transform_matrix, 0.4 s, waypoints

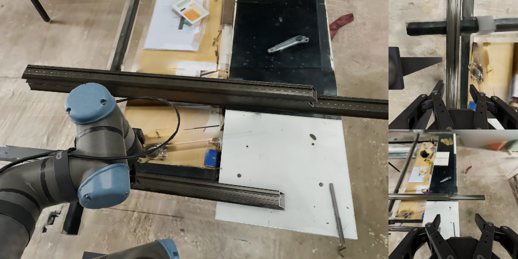R 375 -308 501, 52 0 -85, 1 -100 0, 88. L 289 216 139, 0 0 -100, 100 -3 0, 67. Camera 75 0 809, 45 11 -89, 12 -99 -6
right matrix: 0.855 0.007 0.519 0.375 0.005 -1.000 0.004 -0.308 0.519 0.000 -0.855 0.501; gripper: 0.088
left matrix: 0.028 1.000 0.001 0.289 1.000 -0.028 -0.005 0.216 -0.005 0.001 -1.000 0.139; gripper: 0.067

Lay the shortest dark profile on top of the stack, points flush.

left matrix: 0.030 1.000 0.000 0.276 1.000 -0.030 -0.003 0.215 -0.003 0.000 -1.000 0.131; gripper: 0.068
